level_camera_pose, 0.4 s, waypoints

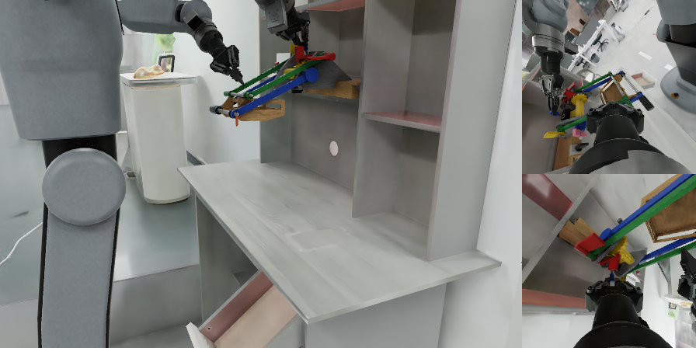R 116 -35 1110, 40 45 80, -91 27 30, 13. L -51 65 1090, 50 61 -62, -77 64 1, 0. Camera 410, 0 28 96, 100 0 0
R529491527540545580409527530013 L487516522550561438423564501000

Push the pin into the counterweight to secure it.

R530494528539545580408526530000
